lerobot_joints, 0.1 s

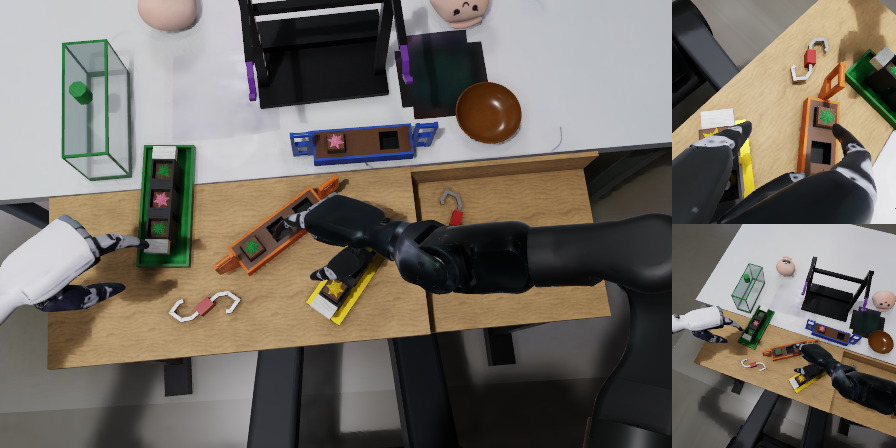R joints -84 -31 104 -10 45 10 -21, 388 59 130, -29 55 -78, 74 65 18, 67, tips -3 83 171, -6 166 185, -15 93 120, -33 96 122, -55 97 120. L joints -26 78 -24 -9 -17 -26 -22, 372 265 228, -7 -59 -81, 72 -59 37, 52, tips -1 102 160, -1 177 166, 8 104 106, 27 105 107, 46 109 109. Camera 223 20 1014, 23 -2 -97, -7 -100 0
{"right_j1.pos": -84.3, "right_j2.pos": -31.4, "right_j3.pos": 103.9, "right_j4.pos": -10.4, "right_j5.pos": 44.8, "right_j6.pos": 9.5, "right_j7.pos": -20.9, "right_grip.pos": 77, "right_thumb_x.pos": -3.3, "right_thumb_y.pos": 83.5, "right_thumb_z.pos": 171.2, "right_index_x.pos": -5.7, "right_index_y.pos": 166.5, "right_index_z.pos": 184.7, "right_middle_x.pos": -15.5, "right_middle_y.pos": 92.9, "right_middle_z.pos": 119.9, "right_ring_x.pos": -33.3, "right_ring_y.pos": 95.6, "right_ring_z.pos": 122.2, "right_little_x.pos": -54.7, "right_little_y.pos": 96.6, "right_little_z.pos": 119.5, "left_j1.pos": -25.7, "left_j2.pos": 78.2, "left_j3.pos": -24.5, "left_j4.pos": -9.1, "left_j5.pos": -16.5, "left_j6.pos": -25.9, "left_j7.pos": -22.1, "left_grip.pos": 58, "left_thumb_x.pos": -1.3, "left_thumb_y.pos": 102.2, "left_thumb_z.pos": 160.4, "left_index_x.pos": -1.3, "left_index_y.pos": 176.8, "left_index_z.pos": 166.1, "left_middle_x.pos": 8.4, "left_middle_y.pos": 103.6, "left_middle_z.pos": 106.1, "left_ring_x.pos": 27.1, "left_ring_y.pos": 104.8, "left_ring_z.pos": 106.8, "left_little_x.pos": 45.7, "left_little_y.pos": 109.1, "left_little_z.pos": 109.4}

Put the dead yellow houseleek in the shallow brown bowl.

{"right_j1.pos": -86.7, "right_j2.pos": -36.8, "right_j3.pos": 106.7, "right_j4.pos": -16.2, "right_j5.pos": 40.4, "right_j6.pos": 9.4, "right_j7.pos": -19.5, "right_grip.pos": 84, "right_thumb_x.pos": -3.3, "right_thumb_y.pos": 83.7, "right_thumb_z.pos": 171.1, "right_index_x.pos": -5.7, "right_index_y.pos": 166.0, "right_index_z.pos": 184.8, "right_middle_x.pos": -15.5, "right_middle_y.pos": 93.0, "right_middle_z.pos": 119.8, "right_ring_x.pos": -33.3, "right_ring_y.pos": 95.6, "right_ring_z.pos": 122.2, "right_little_x.pos": -54.7, "right_little_y.pos": 96.6, "right_little_z.pos": 119.5, "left_j1.pos": -25.7, "left_j2.pos": 78.2, "left_j3.pos": -24.5, "left_j4.pos": -9.1, "left_j5.pos": -16.5, "left_j6.pos": -25.9, "left_j7.pos": -22.1, "left_grip.pos": 63, "left_thumb_x.pos": -1.2, "left_thumb_y.pos": 102.6, "left_thumb_z.pos": 160.3, "left_index_x.pos": -1.2, "left_index_y.pos": 176.0, "left_index_z.pos": 166.3, "left_middle_x.pos": 8.4, "left_middle_y.pos": 103.6, "left_middle_z.pos": 106.1, "left_ring_x.pos": 27.1, "left_ring_y.pos": 104.8, "left_ring_z.pos": 106.8, "left_little_x.pos": 45.7, "left_little_y.pos": 109.1, "left_little_z.pos": 109.4}
